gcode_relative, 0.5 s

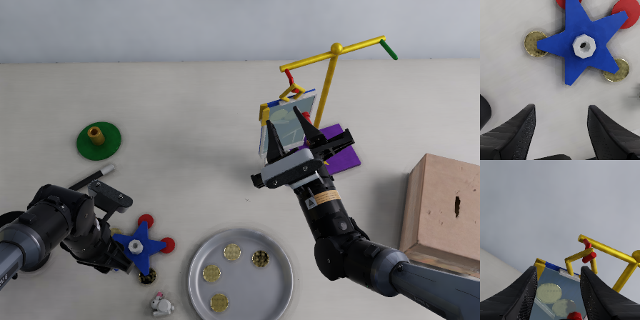R 380 -59 278, 94 34 5, 29 -87 41, 41. L 213 262 90, -1 7 -100, -47 -88 -5, 48. Camera 2 -2 862, 47 2 -88, 2 -100 -1

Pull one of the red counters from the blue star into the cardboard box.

T1 G91 G1 X0.0 Y-0.7 Z0.4 A0.3 B0.2 C-0.1 S40.1
T2 G91 G1 X18.1 Y-35.3 Z-6.4 A5.3 B8.3 C-39.3 S48.2
